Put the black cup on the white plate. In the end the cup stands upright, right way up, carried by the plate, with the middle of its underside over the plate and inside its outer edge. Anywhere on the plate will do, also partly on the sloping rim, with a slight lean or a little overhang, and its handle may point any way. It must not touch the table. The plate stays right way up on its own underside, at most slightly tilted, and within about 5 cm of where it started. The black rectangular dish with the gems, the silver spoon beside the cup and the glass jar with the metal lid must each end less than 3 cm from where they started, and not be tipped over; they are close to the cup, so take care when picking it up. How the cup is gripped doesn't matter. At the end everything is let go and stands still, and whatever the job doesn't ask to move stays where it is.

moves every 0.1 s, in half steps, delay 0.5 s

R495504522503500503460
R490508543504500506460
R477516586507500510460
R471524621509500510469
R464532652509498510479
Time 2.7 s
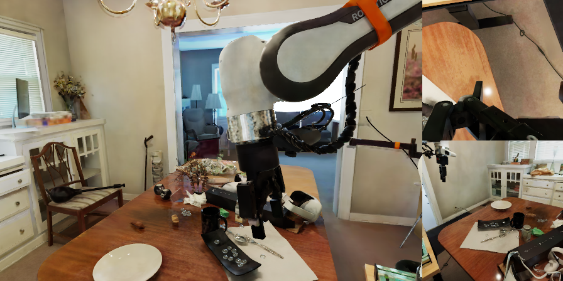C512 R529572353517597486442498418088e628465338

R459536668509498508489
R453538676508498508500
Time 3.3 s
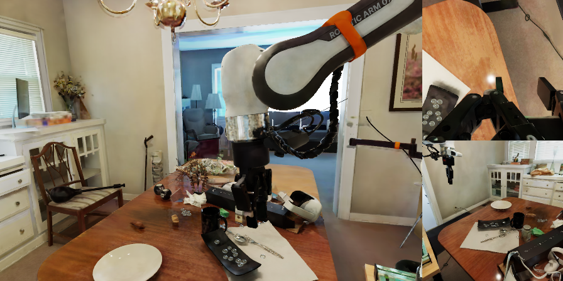C512 R524576376509599491441498419044e621464341

R441550679508496508500
R443554680508496506500
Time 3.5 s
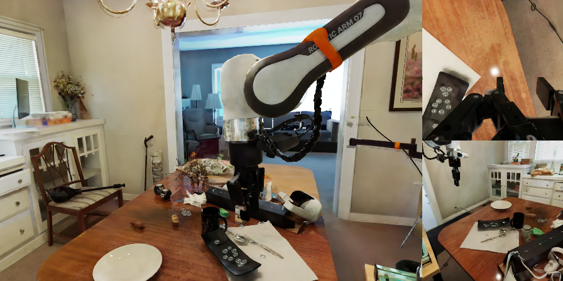C512 R522578386507599493441498419044e617464344

R442556682508496506500
R442560682510496507500
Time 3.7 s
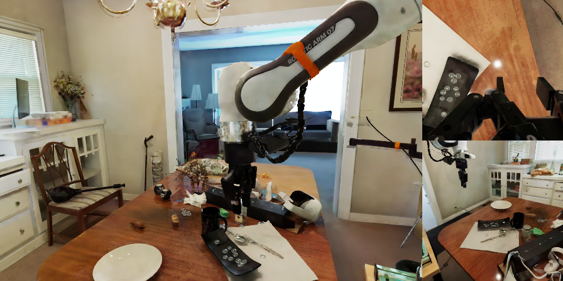C512 R518582401504600495441498419044e609464350

R442564682509496508500
R443570680509496508500
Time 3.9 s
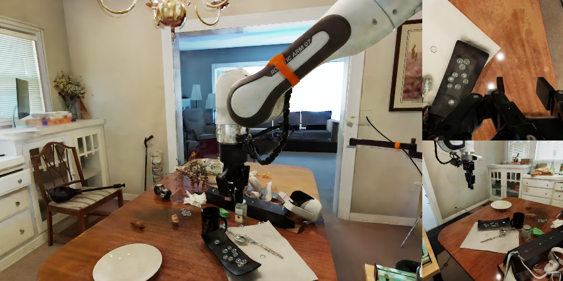C512 R515585411501600496441498419044e604465354

R442574677508498508500
R440578670507498510500
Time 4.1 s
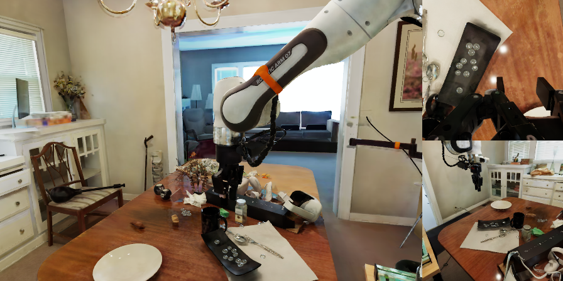C512 R512588423499600498441498419044e597467360

R441580664506498511500
R444578646505498509500
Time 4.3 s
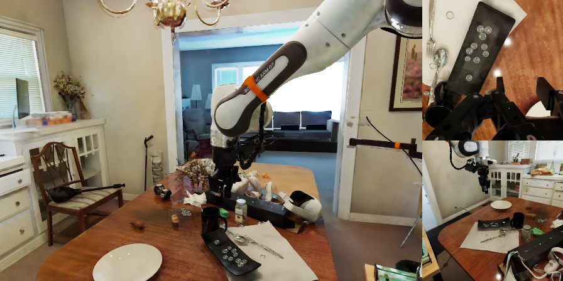C512 R509593435497600501441499419044e590470367

R450574633502498505500
R454562609
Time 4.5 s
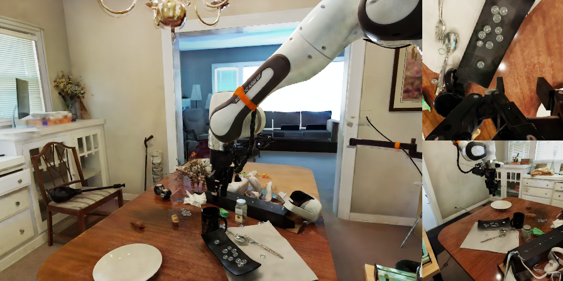C512 R506599451495600504441501419044e583475375

R457550593
R466536568
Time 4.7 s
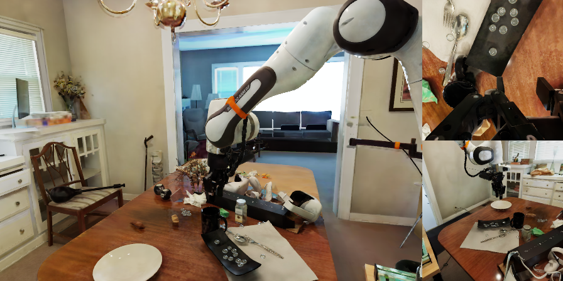C512 R503603459493600506441501419044e579479380

R473526551
R480514531
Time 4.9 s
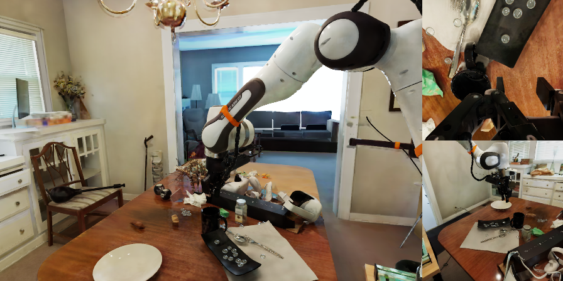C512 R501609468493599507441501419044e575485386

R486504518
R489500510
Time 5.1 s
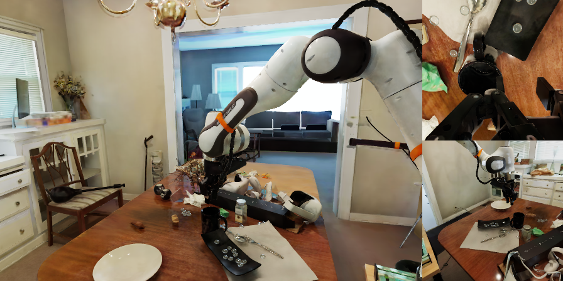C512 R499614476492599508441502419044e571491392

R493498506495498502500
R496498505495498502500
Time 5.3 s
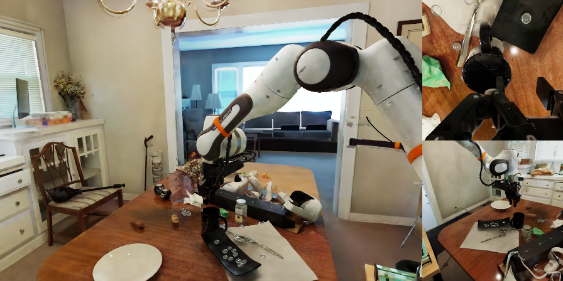C512 R497616479492599509441502419044e569494394

R496498505495498502500
R496500505
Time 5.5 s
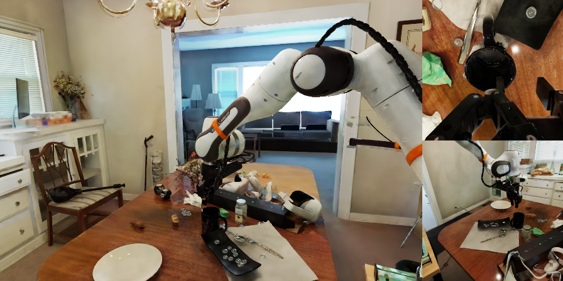C512 R496617480491599509441502419044e569496394

R497500503
hold
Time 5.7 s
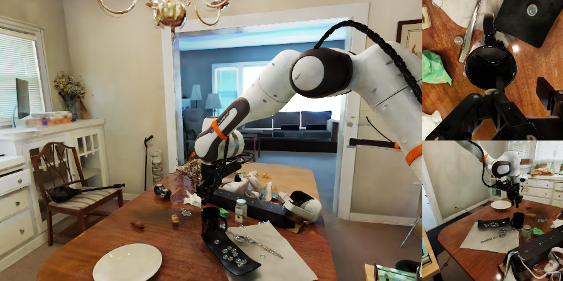C512 R496617481491599509441502419044e569496395

hold
hold
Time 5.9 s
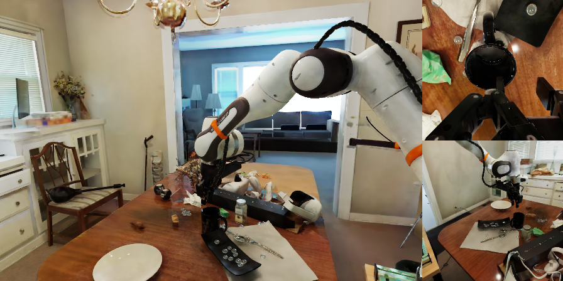C512 R496616481491599508442501419044e569496395

hold
hold
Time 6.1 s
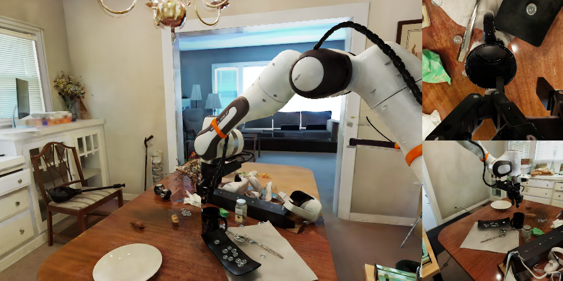C512 R496616481490599507442500419044e569496395

hold
hold
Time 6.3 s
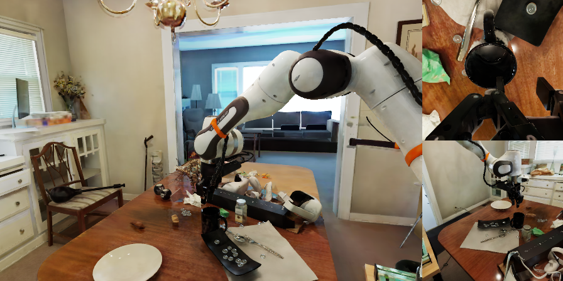C512 R496616481490599507442500419044e569497396

R498520499
R494542499
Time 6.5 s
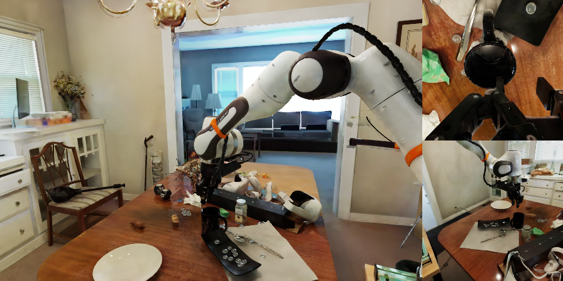C512 R496617481490599506442500419044e569497396

R492572499
R489592504
R487592510
R488584512
R487562514505500502500
R487542514505500502500
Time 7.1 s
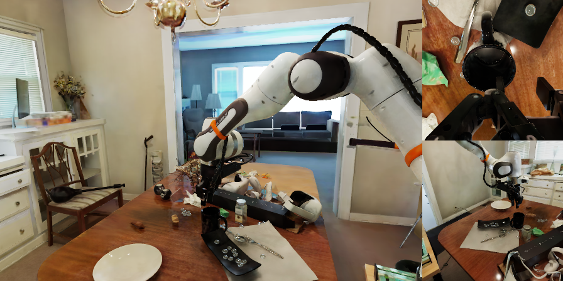C512 R496622480491600505442499419044e568499397

R487524514505500504500
R489512515507500505500
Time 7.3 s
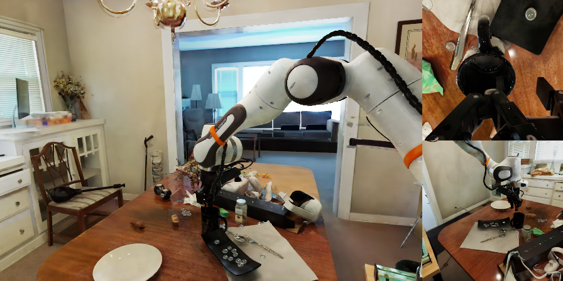C512 R496629479492600504442499419044e566503399

R490506513507500505500
R491502511505500504500
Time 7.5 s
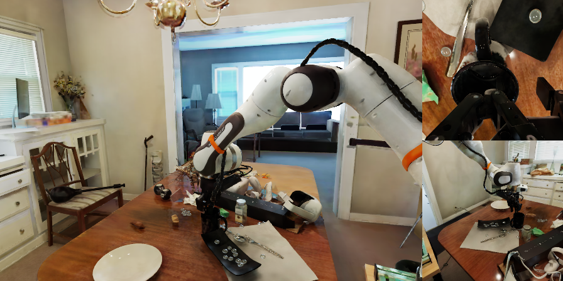C512 R496634479492600504442499419044e565506400

R492502509505500504460
R492502508505500502460
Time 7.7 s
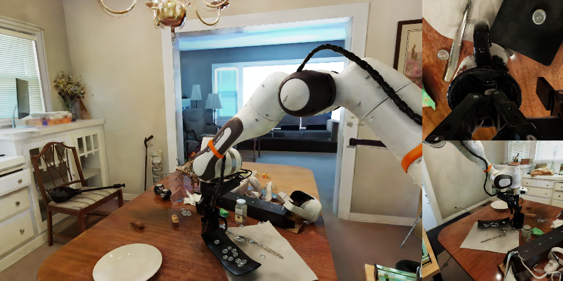C512 R496636480492600504442499419044e564507400

R495504507504500502460
R497504503504500502470
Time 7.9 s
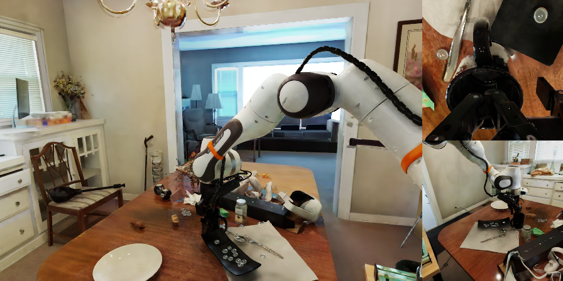C512 R495636480492600504442499419044e564508401

R499502502502500501479
R500500500502500501489
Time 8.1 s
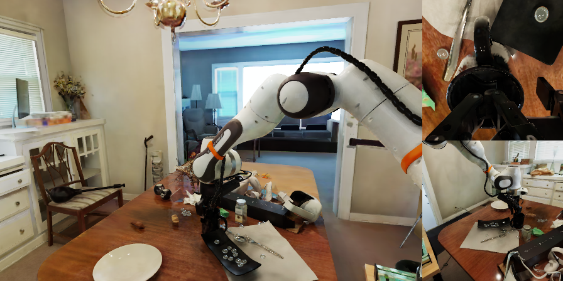C512 R495636480491600505442499419036e564508401

R501500498500500500491
R501500498500500500491
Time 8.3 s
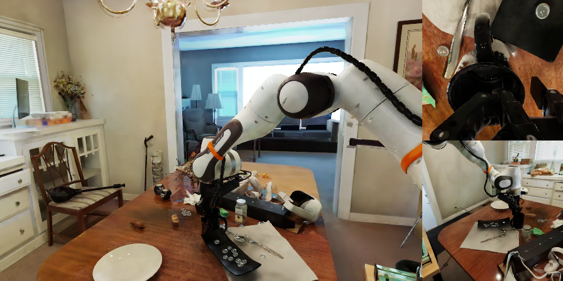C512 R494637481491599506442499419017e564508401

R501500498500500500491
hold
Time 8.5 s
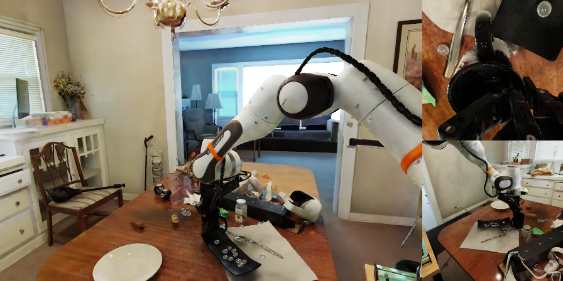C512 R494637481490599507442500419009e564508401

hold
hold
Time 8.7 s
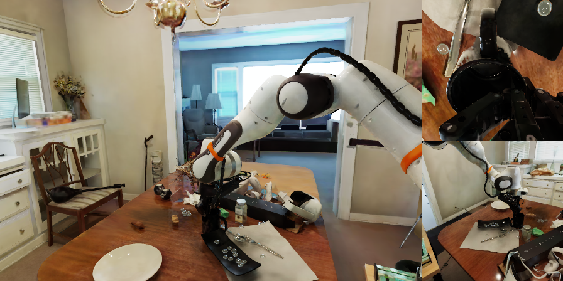C512 R494637481490599507442500419009e564508401

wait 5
R500486500
R500472500
R497446503
R496420505
R484390497
R477372488
R450384454
R426404426496500494491
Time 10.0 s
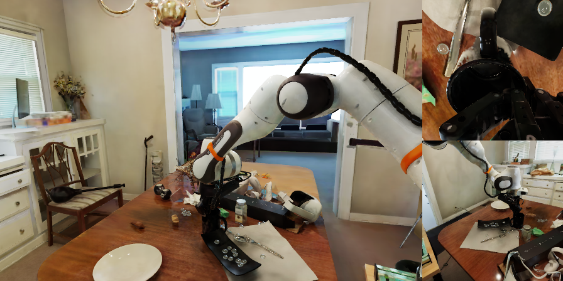C512 R494636481490599507442500419009e564508401

R402438400496502494491
R390462388499502493491
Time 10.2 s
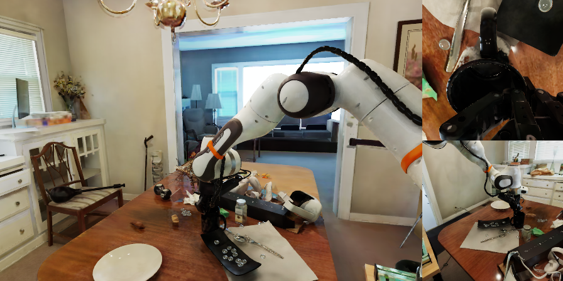C512 R492630483489599508442500418009e565505400

R387478389500504491491
R389482394500504491491
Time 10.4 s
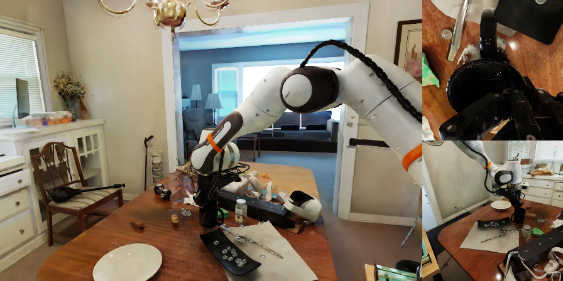C512 R488622480488599508443499418009e565502397

R389484405501504492491
R386486411501504492491
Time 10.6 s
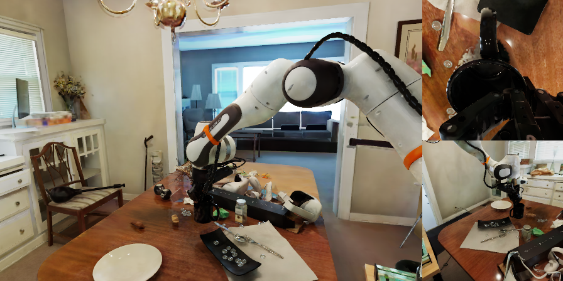C512 R479619472487599507443498418009e563501393

R385488414501504492491
R380488415503504493491
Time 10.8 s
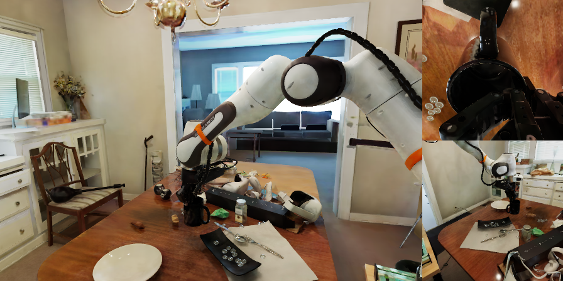C512 R472618464487599506444498417009e561500390

R378492416503504493491
R376496415503504493491
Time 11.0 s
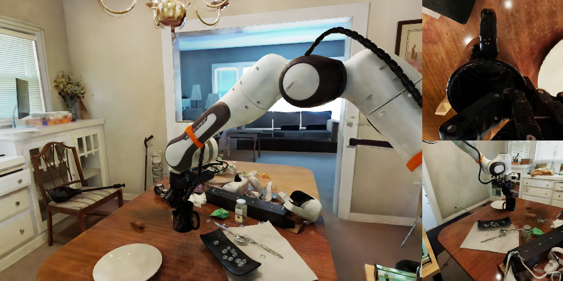C512 R463618454487599505444497417009e557501387

R386508426503504493491
R397516437505506493491
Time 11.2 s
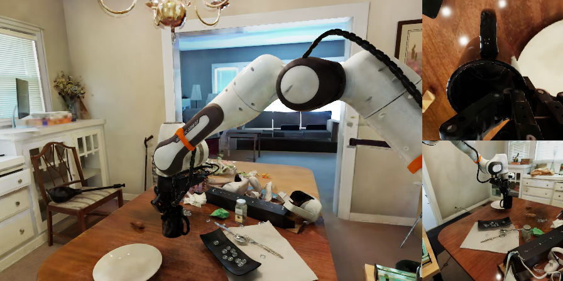C512 R452618444487599505444497417009e553504383

R421528461505506493491
R441536481507506494491
